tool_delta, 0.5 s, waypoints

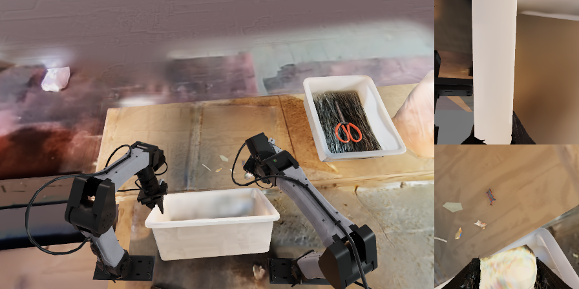R 123 774 308, -6 93 35, 83 24 -50, 44. L -228 844 171, 20 73 -65, 97 -5 25, 12. Camera 922, -2 88 47, 100 2 0

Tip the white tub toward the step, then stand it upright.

R525486543496505515486 L508506498496503504488
